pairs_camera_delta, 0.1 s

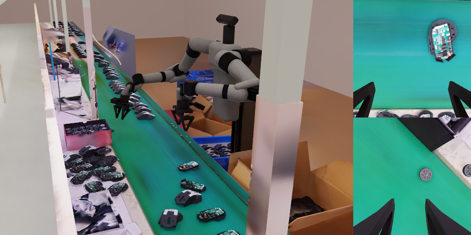R -336 -2 2217, -25 97 3, -88 -24 40, 37. L 27 39 1806, -1 95 33, 37 31 -88, 89. Camera 842, 0 -94 -34

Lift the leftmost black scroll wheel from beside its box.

R: position x=-11 y=+6 z=+0 rotation rx=-1.5 ry=+5.6 rz=+2.0 grip=+1 | L: grip=-1
